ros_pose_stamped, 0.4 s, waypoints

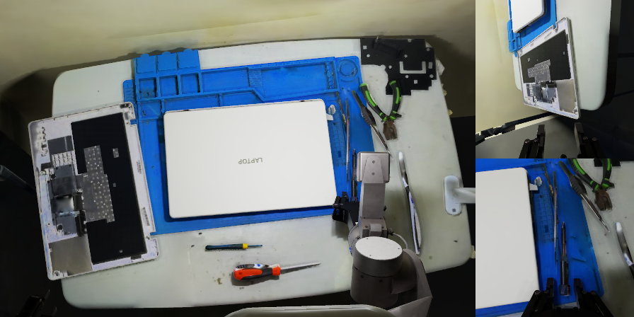R 303 -198 20, 57 -11 -82, -19 -98 0, 26. L 180 342 83, 78 -30 -54, -56 3 -83, 39. Camera 99 38 1147, 26 -3 -97, -12 -99 0
right_pose: {position: {x: 0.3027, y: -0.1980, z: 0.0199}, orientation: {x: 0.948, y: -0.090, z: 0.303, w: 0.027}}
right_gripper: {position: 0.0263}
left_pose: {position: {x: 0.1800, y: 0.3417, z: 0.0827}, orientation: {x: -0.560, y: 0.677, z: -0.416, w: 0.235}}
left_gripper: {position: 0.0395}

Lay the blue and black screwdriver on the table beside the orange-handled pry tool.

right_pose: {position: {x: 0.3047, y: -0.1982, z: 0.0159}, orientation: {x: 0.948, y: -0.086, z: 0.304, w: 0.029}}
right_gripper: {position: 0.0000}
left_pose: {position: {x: 0.1791, y: 0.3421, z: 0.0821}, orientation: {x: -0.563, y: 0.676, z: -0.415, w: 0.233}}
left_gripper: {position: 0.0397}
